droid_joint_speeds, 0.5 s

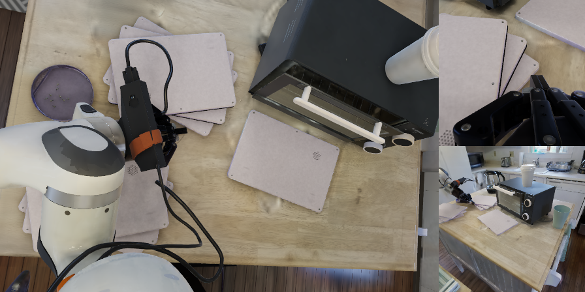R joints 35 33 -5 -114 -54 114 -35, 536 102 57, 19 -78 -59, -97 -23 0, 2. Camera 454 202 735, 7 -26 -96, -3 -97 26

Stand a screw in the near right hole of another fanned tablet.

[0.05, 0.10, -0.06, -0.03, -0.10, -0.09, 0.13, 1.00]
